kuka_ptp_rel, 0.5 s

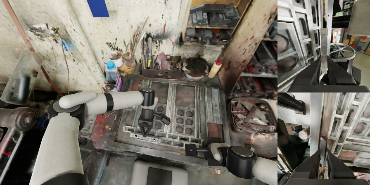R joints -66 70 -100 -138 -3 51 -40, 234 -173 54, 0 0 -100, 99 13 0, 17. L joints -66 31 -86 -91 13 47 -94, 277 108 54, -75 2 -67, -67 1 75, 16. Camera 123 43 735, 48 17 -86, 17 -98 -10

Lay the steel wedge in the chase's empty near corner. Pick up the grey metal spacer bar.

R: PTP_REL {A1 1.66, A2 -1.46, A3 0.08, A4 1.87, A5 0.12, A6 -0.11, A7 1.51}
R: GRIP(0.0)
L: PTP_REL {A1 -0.37, A2 -1.57, A3 -1.64, A4 2.73, A5 2.17, A6 -1.69, A7 1.72}
L: GRIP(0.0)
